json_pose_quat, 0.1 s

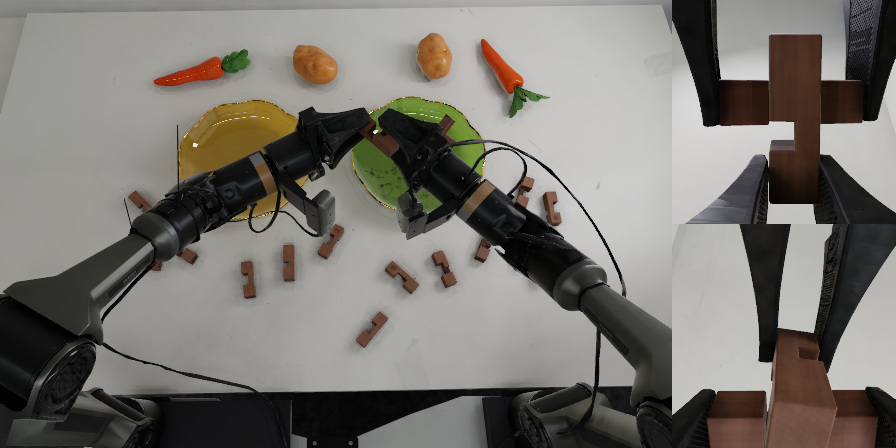R 347 -77 289, 72 70 0, -11 11 99, 60. L 360 -36 289, 48 -87 -1, -1 1 -100, 18. Camera 0 0 850, 37 -1 -93, -2 -100 0
{"right": {"position": [0.347, -0.077, 0.289], "rotation": [0.326, 0.222, 0.671, 0.628], "gripper": 0.060}, "left": {"position": [0.360, -0.036, 0.289], "rotation": [0.175, -0.179, 0.688, -0.681], "gripper": 0.018}}

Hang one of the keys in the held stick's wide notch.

{"right": {"position": [0.345, -0.071, 0.282], "rotation": [0.280, 0.274, 0.662, 0.639], "gripper": 0.050}, "left": {"gripper": 0.002}}
